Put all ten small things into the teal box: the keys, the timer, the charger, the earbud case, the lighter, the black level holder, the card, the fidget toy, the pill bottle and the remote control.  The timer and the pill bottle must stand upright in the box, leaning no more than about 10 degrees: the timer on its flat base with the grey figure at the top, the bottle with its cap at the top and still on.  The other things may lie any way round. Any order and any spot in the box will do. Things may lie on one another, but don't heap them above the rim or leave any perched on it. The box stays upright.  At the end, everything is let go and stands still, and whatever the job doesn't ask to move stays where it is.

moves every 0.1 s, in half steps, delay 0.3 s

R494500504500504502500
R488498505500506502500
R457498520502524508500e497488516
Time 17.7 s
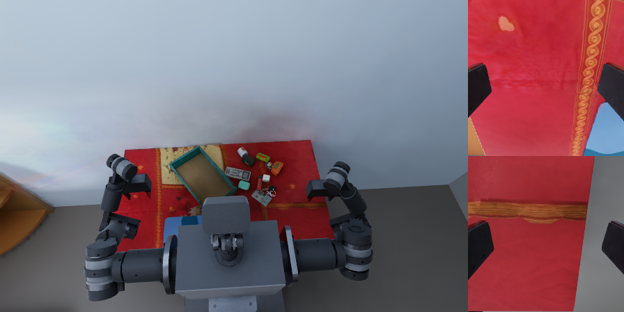C558 R597795375499600504600501503086e627769340 L388798381501600498600499509086e374768338

R430498532501540516500e487488523
R408498543499550522500
R391498550499558526500
R385498552497560526493
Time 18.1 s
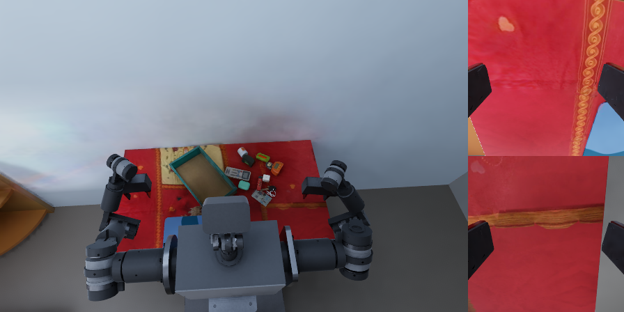C558 R592796377496600505600505493086e626768341 L388798381501600498600499509086e374768338

R383498554493560528493
R383498554488558529494e433504520
R385498552488558529500e435504515
R385496552484556529500
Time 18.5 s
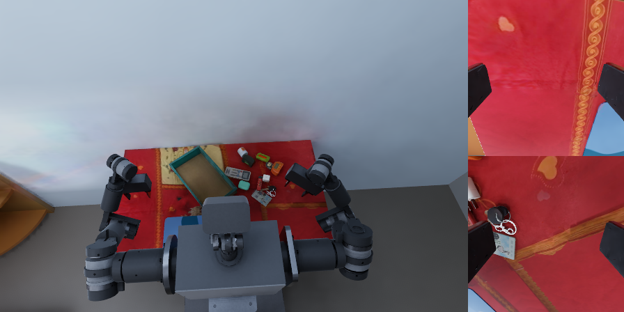C558 R567796388478597508582523447082e612770347 L388798381501600498600499509086e374768338

R383496552482556529500
R383496552480556531494
R385498552478554531494
R385496552474552531495
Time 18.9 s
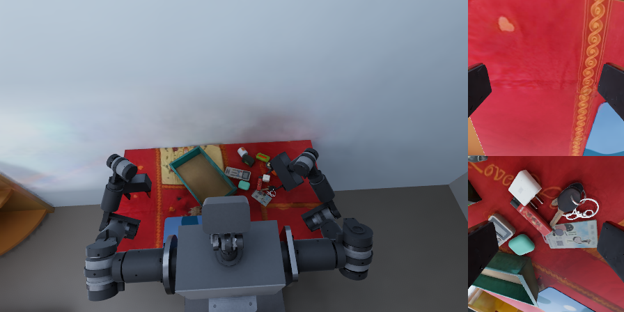C558 R545796399463592511549529418078e599771350 L388798381501600498600499509086e374768338

R385496550472552533500
R400514545474544529500e470488504
R414532538477536525500e486492503
R451536523485522515500
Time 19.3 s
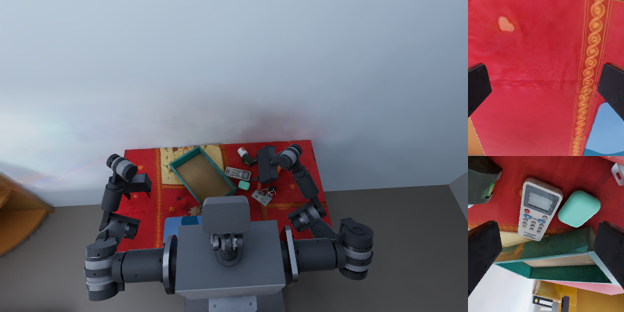C558 R518795412447583515498516401072e584770350 L388798381501600498600499509086e374768338

R475530511494508506500
R492516502
Re512498505
Re514498505
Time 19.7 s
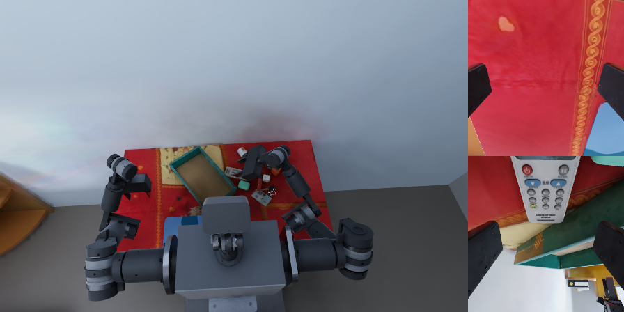C558 R503800418438577517474501403072e579769350 L388798381501600498600499509086e374768338

hold
hold
hold
hold
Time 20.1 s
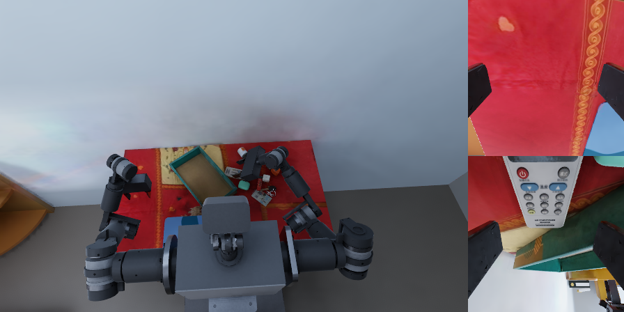C558 R502803419438577517473500404072e579769350 L388798381501600498600499509086e374768338

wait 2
R500514502
R500528502
R500540502
R502546502e522506497
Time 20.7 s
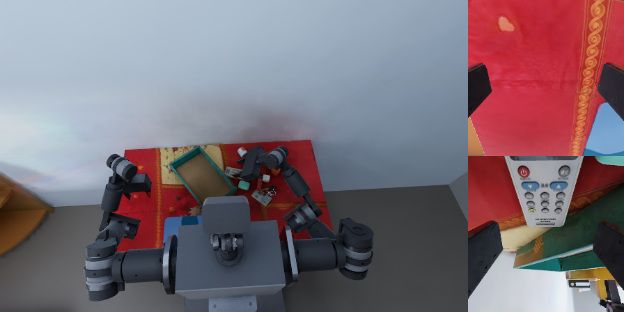C558 R502803419438577517473500404072e580769350 L388798381501600498600499509086e374768338

R502538500e526504501
R504530502
R500518500500500500460
R500510500500500500460
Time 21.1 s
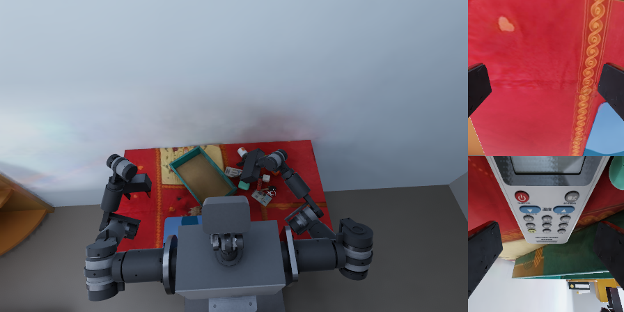C558 R502810419438576517474500403072e581770350 L388798381501600498600499509086e374768338

R500504500500500500460
R500500500500500500460e512498505
R500500500500500500460e512498505
hold
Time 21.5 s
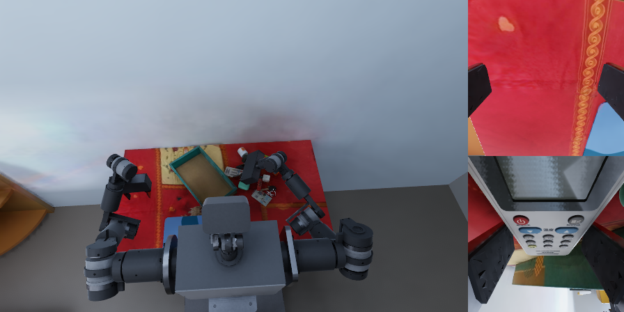C558 R502814420438576517473500404052e583771349 L388798381501600498600499509086e374768338

hold
hold
hold
R500480500
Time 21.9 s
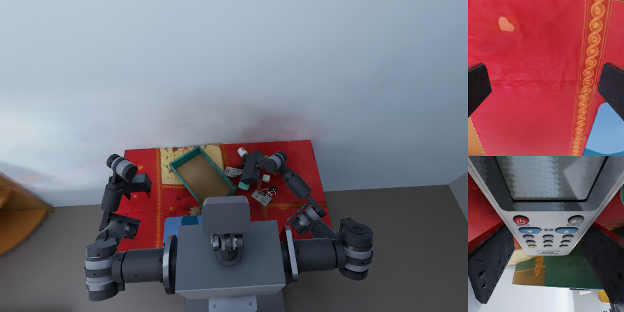C558 R502814420438576517473500404052e584770350 L388798381501600498600499509086e374768338

R500458500
R498424500
R496400500
R476422493502502500490e501470526
R455454484500506500490e491480514
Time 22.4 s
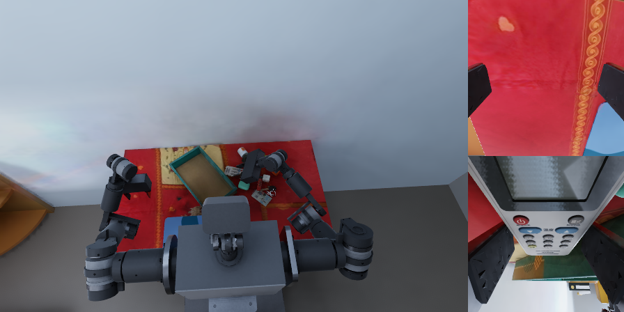C558 R502808419438577517474500404052e584769351 L388798381501600498600499509086e374768338

R419482470500510500490
R390492460502512500490
R376498451500512500490
R374498451500514502490e432478490
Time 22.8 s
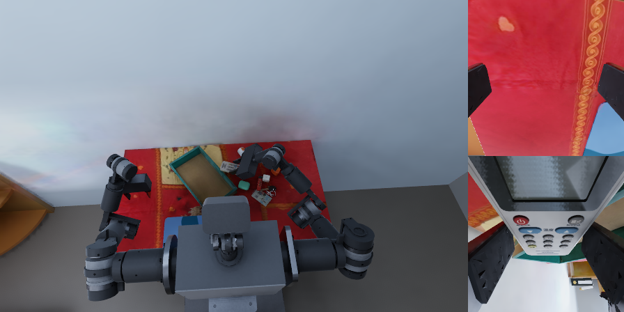C558 R495795417439577519469499405052e581764355 L388798381501600498600499509086e374768338

R382502454502514502490e440474493
R392506458502512500490
R425532470502506500490
R459558484502502500490
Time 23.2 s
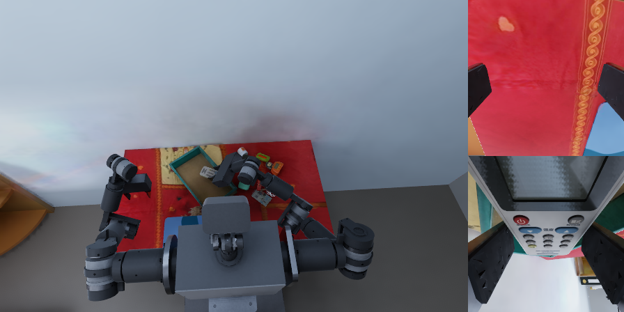C558 R473795408441577525460499408052e569762352 L388798381501600498600499509086e374768338

R484576493e500504496
R494578498e504510494
R502556500500500500514
R500530500500500500512
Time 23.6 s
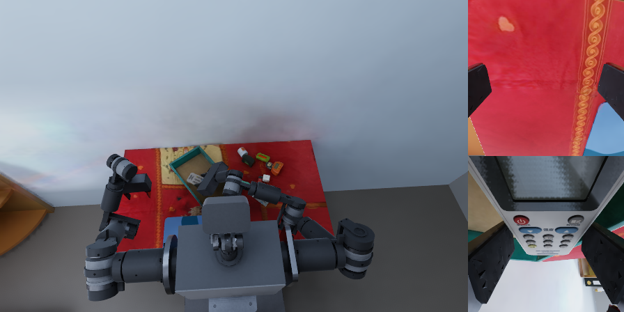C558 R456803402442576529455500411052e561758352 L388798381501600498600499509086e374768338

R500512500500500500507
R500504500e504494506
Re504492508
hold
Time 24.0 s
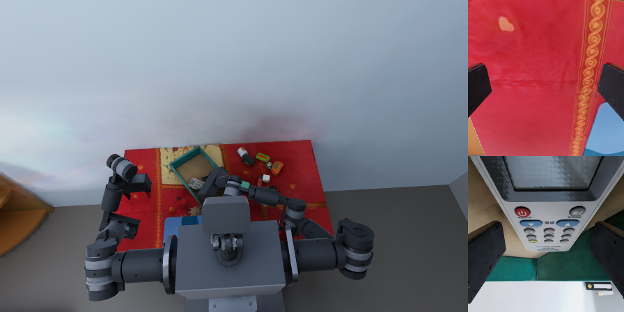C558 R456812402442576529455500411066e562759351 L388798381501600498600499509086e374768338

hold
hold
R500482500
R500462500
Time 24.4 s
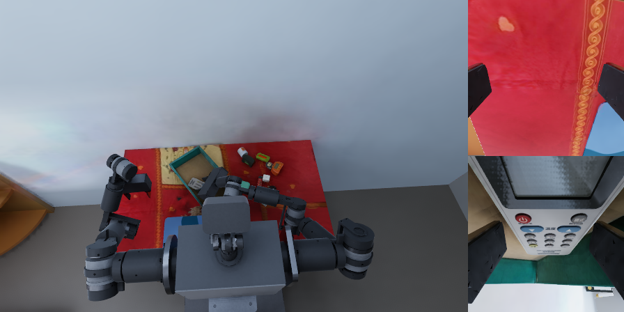C558 R456813402442576529455500411065e562758352 L388798381501600498600499509086e374768338

R504434500
R508416500
R532442502
R558476501502498502500
R594496505502498504500e597530513
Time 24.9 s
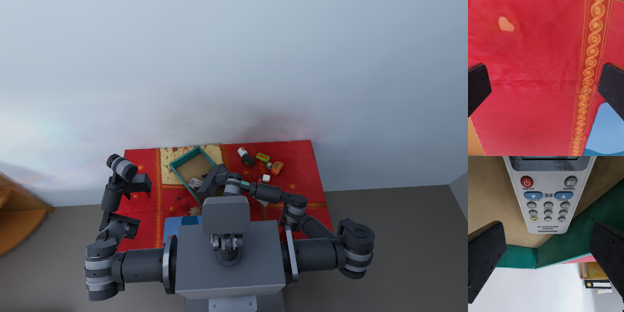C558 R456803402442576529455500411065e564756354 L388798381501600498600499509086e374768338

R616502504502496504500e616538504
R628504505502496504500
R628504503502496504500
R626504505502496504500
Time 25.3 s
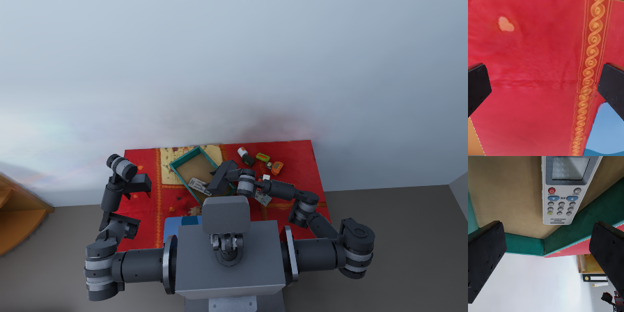C558 R471797402440574529457500410065e578759357 L388798381501600498600499509086e374768338

R622504504502496504500e604528459
R598512501e578526458
R572520498500500504500
R538526498
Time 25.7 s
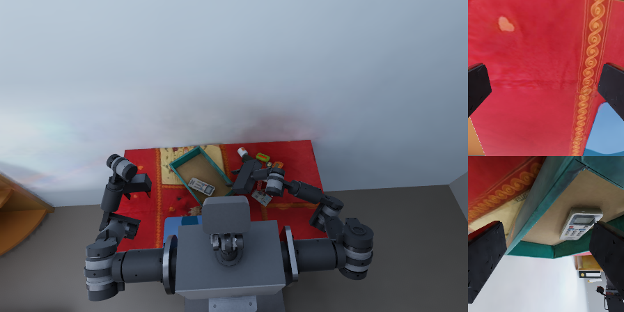C558 R497797403436572528461501408065e602765353 L388798381501600498600499509086e374768338

R516530501
R504516498
R502504498
hold
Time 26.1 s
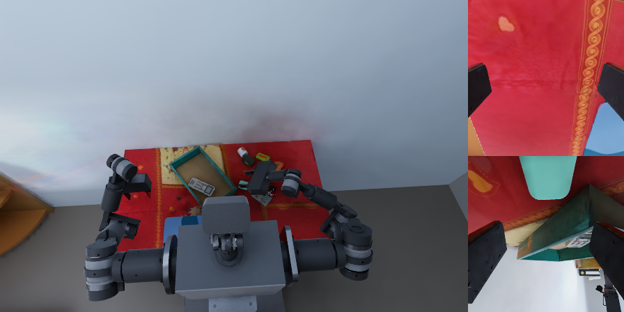C558 R510801403434570528461500408065e614769346 L388798381501600498600499509086e374768338

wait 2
R498516500
R498530500
R500540500498498500500
R500546500
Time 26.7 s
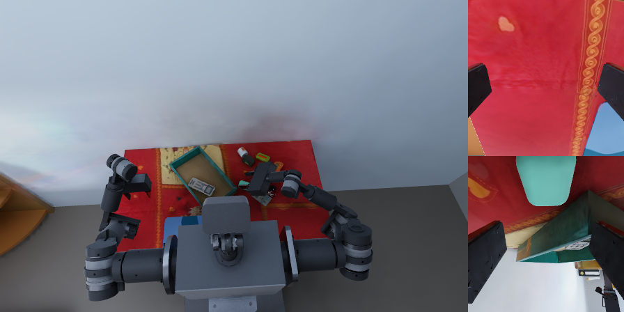C558 R510802403434570528461500408065e614770345 L388798381501600498600499509086e374768338

R498538500
R498530500
R500518500500500500460
R500510498500500500460
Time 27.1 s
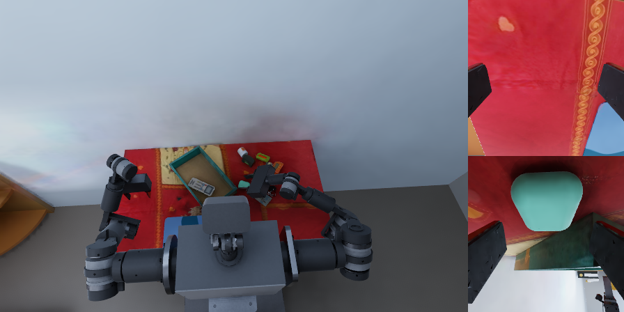C558 R510811403434570527462499408065e614772343 L388798381501600498600499509086e374768338

R500502500500500500460
R500500500500500500460
R500500500500500500460
R500502498500500500460
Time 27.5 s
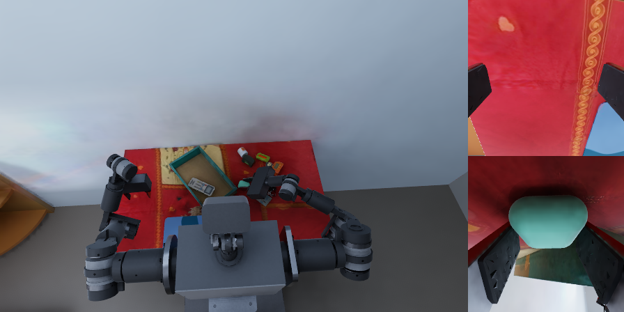C558 R510814403434570527462499408043e614773342 L388798381501600498600499509086e374768338

R500484498
R500466500
R492436500
R486410501
R454428504502504500490
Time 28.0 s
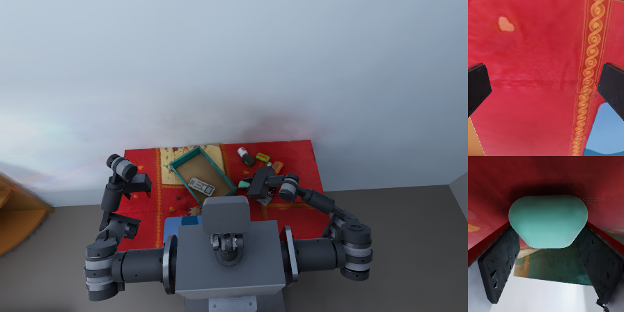C558 R510812403434571527462500408043e613772343 L388798381501600498600499509086e374768338

R428458504500508498490
R400482501500510498490
R384492504502514500490e383506508
R376496501502514500490e376502499
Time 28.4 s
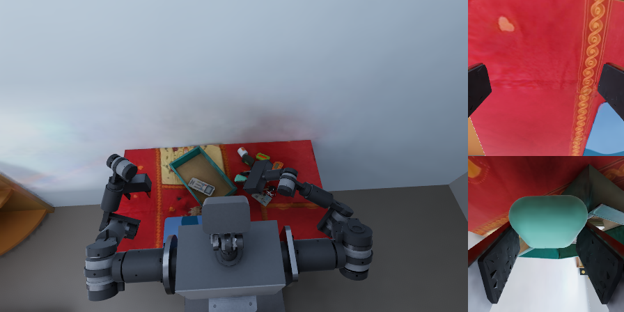C558 R504798403435571529459499409043e607768349 L388798381501600498600499509086e374768338

R376498499500514500490
R376512501502512502490
R376526501502512502490
R394542500500512500490
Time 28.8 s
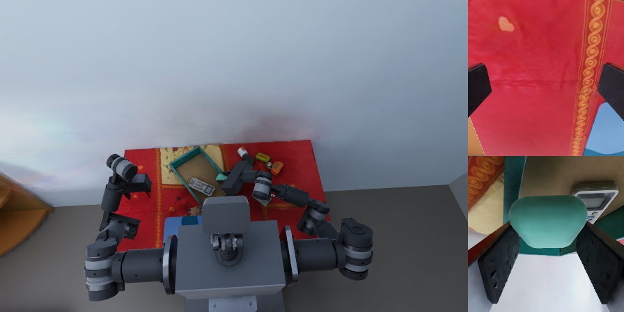C558 R483797404439571534451499413043e587768352 L388798381501600498600499509086e374768338

R410550499502510500490e426462494
R446540499502506500514e463464510
R476520501502500500511
R490506501500500502507
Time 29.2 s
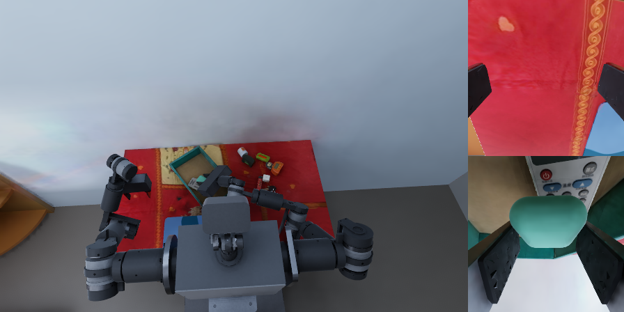C558 R457805405443571541441499419043e564763349 L388798381501600498600499509086e374768338

hold
hold
hold
R500478498
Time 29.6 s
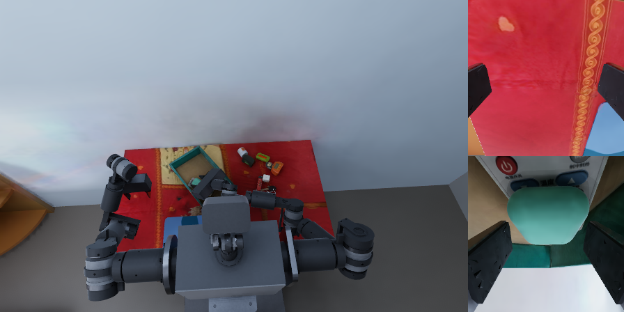C558 R452809405443571542440500420056e559758350 L388798381501600498600499509086e374768338

R502458500
R522434503509490490500
R542418504517482481500
R582448508528470465500
R614484510537456452500
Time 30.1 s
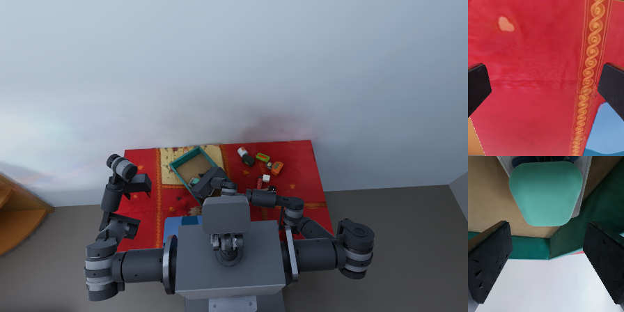C558 R451805405443570542440500420055e560757351 L388798381501600498600499509086e374768338

R633500515539450444500
R635500513539446442500
R637502513535444440500e573506512
R637502513533444440500e568518500
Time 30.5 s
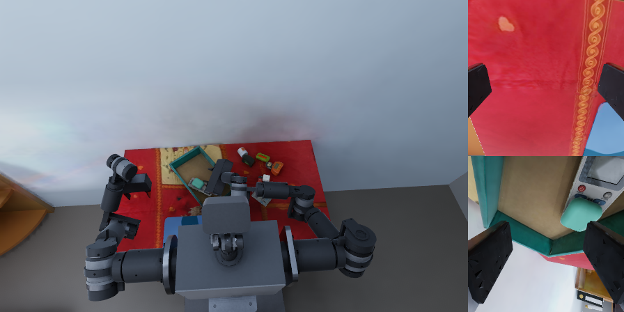C558 R471794406453576545470534411055e572750361 L388798381501600498600499509086e374768338

R636504509527444441500
R637500513525444439500
R637498513523442437500e572494498
R636500511521440437500e571508488
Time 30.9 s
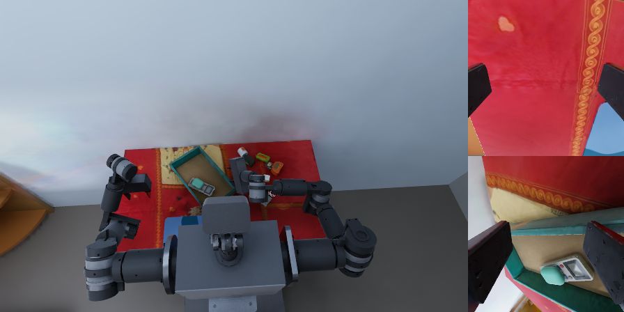C558 R499794408468581548530557424055e589749365 L388798381501600498600499509086e374768338

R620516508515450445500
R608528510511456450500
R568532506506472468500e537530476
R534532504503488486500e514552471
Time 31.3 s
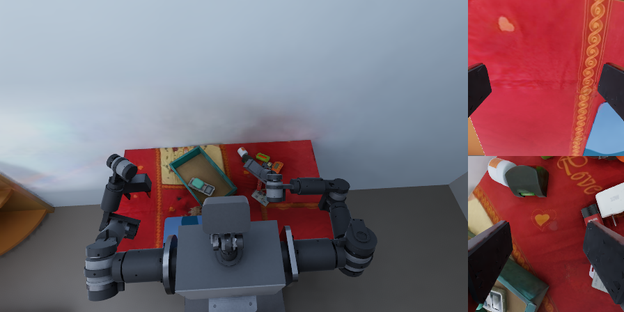C558 R527795410484584552581541459055e604747365 L388798381501600498600499509086e374768338

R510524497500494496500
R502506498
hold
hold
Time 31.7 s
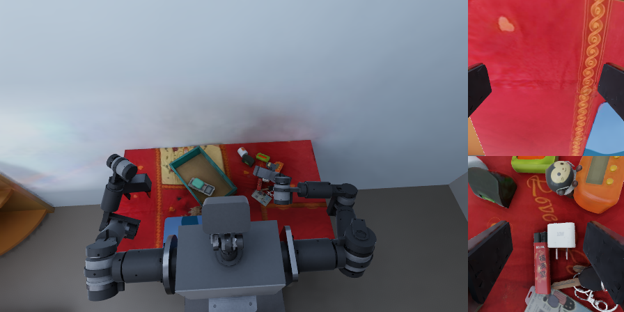C558 R539801411491584553594525476055e611750361 L388798381501600498600499509086e374768338

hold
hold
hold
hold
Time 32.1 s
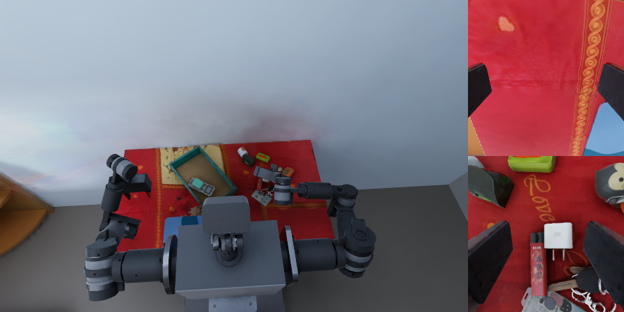C558 R540801411491584553594524477055e612751361 L388798381501600498600499509086e374768338

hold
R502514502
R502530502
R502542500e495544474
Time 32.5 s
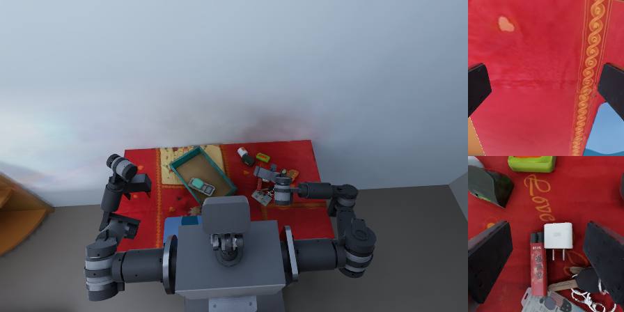C558 R540801411491584553594524477055e612751361 L388798381501600498600499509086e374768338

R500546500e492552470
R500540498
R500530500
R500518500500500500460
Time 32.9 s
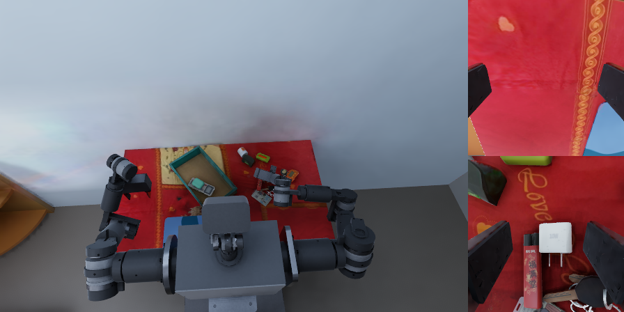C558 R540808412491584554594524477055e612756358 L388798381501600498600499509086e374768338

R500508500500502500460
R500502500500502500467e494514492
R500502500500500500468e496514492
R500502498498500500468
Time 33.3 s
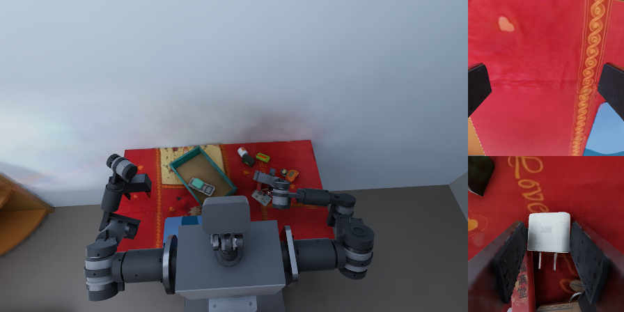C558 R540813412491584553594525477033e612760355 L388798381501600498600499509086e374768338

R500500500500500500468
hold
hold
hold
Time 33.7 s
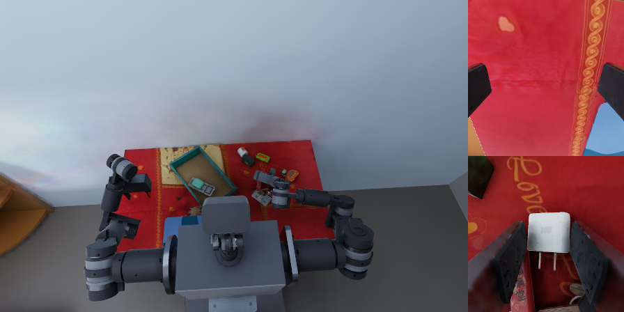C558 R540813412491584554594525476033e611761354 L388798381501600498600499509086e374768338

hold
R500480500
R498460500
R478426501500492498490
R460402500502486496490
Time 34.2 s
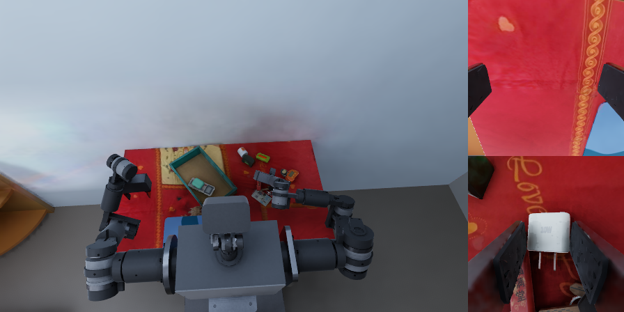C558 R540813412491584554594525477033e611761354 L388798381501600498600499509086e374768338

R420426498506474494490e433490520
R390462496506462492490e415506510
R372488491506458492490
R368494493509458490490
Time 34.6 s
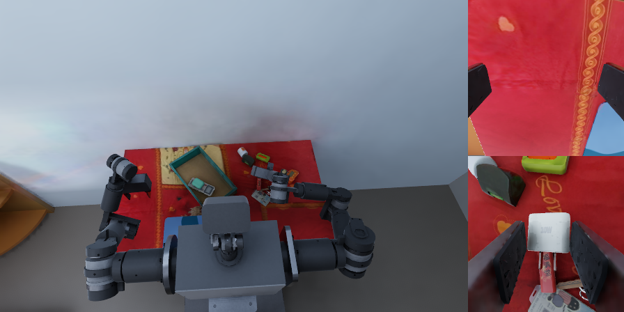C558 R534798412489584554596522484033e605755360 L388798381501600498600499509086e374768338

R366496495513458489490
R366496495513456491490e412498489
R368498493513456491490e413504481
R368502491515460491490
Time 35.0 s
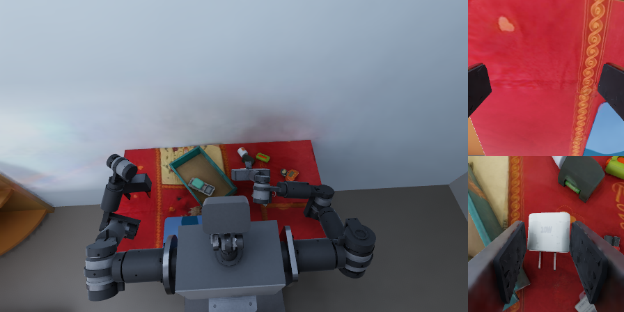C558 R508795410479582554598515515033e588754362 L388798381501600498600499509086e374768338

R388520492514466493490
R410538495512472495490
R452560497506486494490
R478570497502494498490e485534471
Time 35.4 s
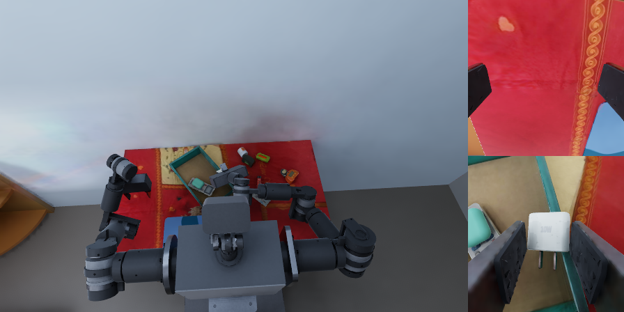C558 R480795409468578554589505546032e571752360 L388798381501600498600499509086e374768338

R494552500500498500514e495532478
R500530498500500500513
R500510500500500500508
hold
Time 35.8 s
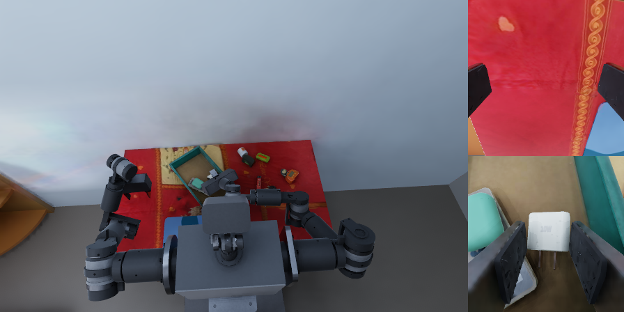C558 R472808409465577553584500554034e565755356 L388798381501600498600499509086e374768338

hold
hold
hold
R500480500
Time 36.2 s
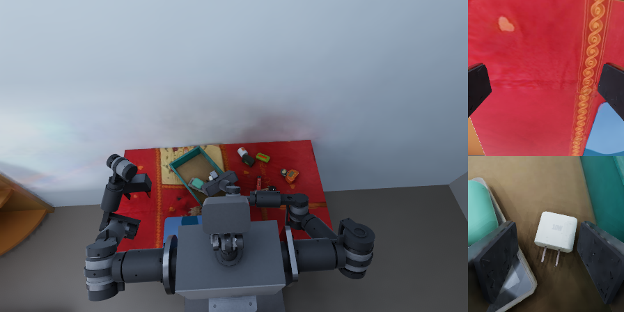C558 R471810409465577553584501555046e565756355 L388798381501600498600499509086e374768338

R500460500
R500452502
R500452502
R515472515
R529492528498500498500
R557500553494502496504
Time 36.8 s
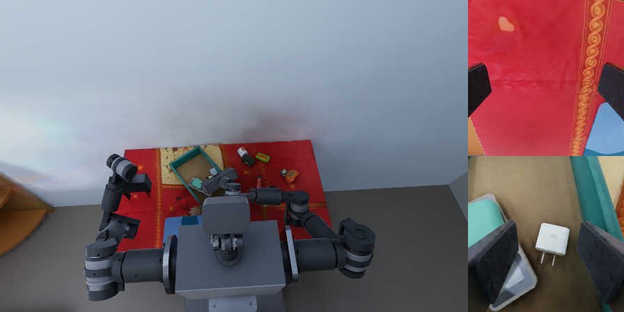C558 R472802409465577553584501554046e565754357 L388798381501600498600499509086e374768338

R578500574492502496500
R592500587490502493506e545494518
R593500589490502493500e535490516
R592500587490504495505
